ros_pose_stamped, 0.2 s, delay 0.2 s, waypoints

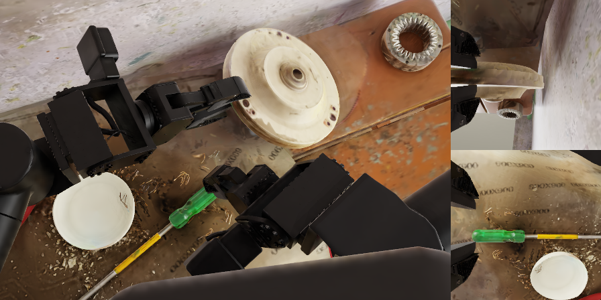R 232 -33 100, 18 25 -95, 91 33 25, 45. L 375 -91 115, 7 -78 -62, 4 -62 78, 22. Camera 153 6 891, 20 -8 -98, -36 -93 0
right_pose: {position: {x: 0.2316, y: -0.0327, z: 0.1000}, orientation: {x: 0.559, y: 0.814, z: 0.154, w: 0.002}}
right_gripper: {position: 0.0445}
left_pose: {position: {x: 0.3746, y: -0.0910, z: 0.1146}, orientation: {x: 0.900, y: 0.035, z: 0.023, w: 0.435}}
left_gripper: {position: 0.0224}

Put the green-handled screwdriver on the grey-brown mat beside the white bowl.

right_pose: {position: {x: 0.2294, y: -0.0355, z: 0.0969}, orientation: {x: 0.558, y: 0.816, z: 0.147, w: -0.003}}
right_gripper: {position: 0.0454}
left_pose: {position: {x: 0.3708, y: -0.0643, z: 0.0686}, orientation: {x: 0.835, y: 0.036, z: 0.026, w: 0.549}}
left_gripper: {position: 0.0094}
